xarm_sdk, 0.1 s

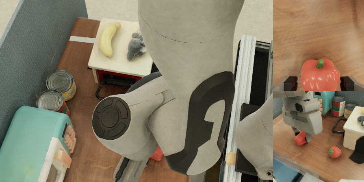R 261 81 28, -23 -17 -96, -24 -94 23, 58. Camera 241 316 796, 10 -43 -89, -97 -22 0
arm.set_servo_cartesian([261.5, 81.3, 28.5, 166.7, 10.0, -16.4])
arm.set_gripper_position(629)

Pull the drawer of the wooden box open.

arm.set_servo_cartesian([260.9, 81.0, 30.2, 166.7, 10.0, -16.4])
arm.set_gripper_position(630)
